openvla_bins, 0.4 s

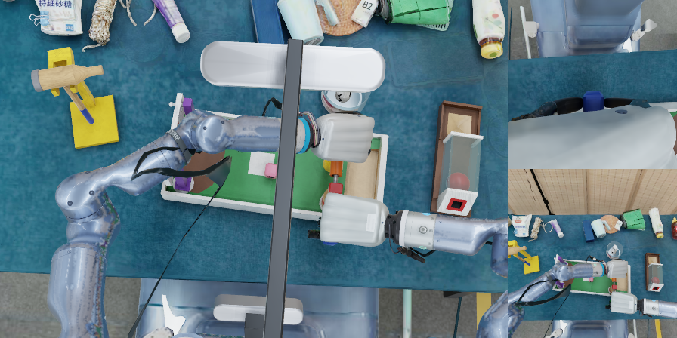R 138 120 1121, -21 42 88, -97 -16 -15, 25, tips -6 97 114, -23 116 144, -25 79 89, -39 79 74, -58 82 68. L 160 -51 1169, 3 10 99, 99 13 -4, 34, tips 4 94 123, 24 122 145, 24 77 86, 39 75 74, 56 75 66. Camera 1244, 0 -28 -96

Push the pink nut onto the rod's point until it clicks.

128 128 128 128 128 128 0 128 128 128 128 128 128 128 128 128 128 128 128 128 128 128 126 126 110 127 128 128 105 128 128 128 128 128 128 128 128 128 128 128 128 128 128 128
